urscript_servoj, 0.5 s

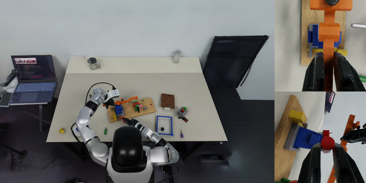R joints -19 -31 38 -20 -67 -9 14, 266 40 107, 57 80 -19, -4 26 97, 14. L joints -94 53 -74 30 -36 38 -71, 361 115 148, 10 -41 -91, -97 -25 1, 12. Camera -180 -18 1068, 57 -2 -82, 0 -100 2
servoj([-0.3320, -0.5444, 0.6593, -0.3406, -1.1643, -0.1543, 0.2453]) # right
rq_move(211) # right
servoj([-1.6363, 0.9244, -1.2836, 0.5251, -0.6214, 0.6576, -1.2448]) # left
rq_move(217) # left

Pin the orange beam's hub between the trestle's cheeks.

servoj([-0.3673, -0.5132, 0.6935, -0.2866, -1.1844, -0.1761, 0.2237]) # right
rq_move(255) # right
rq_move(255) # left
